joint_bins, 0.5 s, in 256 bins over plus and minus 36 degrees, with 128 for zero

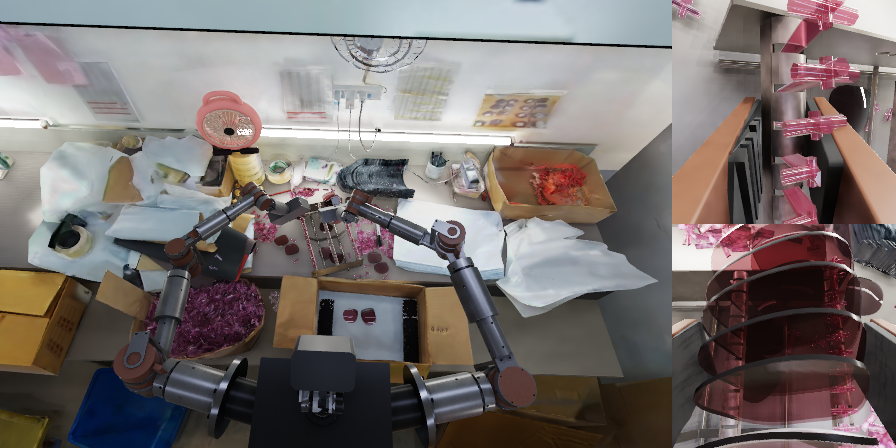R joints 5 95 -12 -43 72 56 53, 663 0 283, 61 19 -77, 30 -95 0, 60. L joints 10 72 -7 -50 99 -55 115, 677 138 207, 39 -35 -85, 27 -84 47, 17. Camera -94 -12 1430, 52 0 -86, 4 -100 2

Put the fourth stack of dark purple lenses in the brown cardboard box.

130 127 129 127 130 129 126 201 128 128 128 128 128 128 128 48
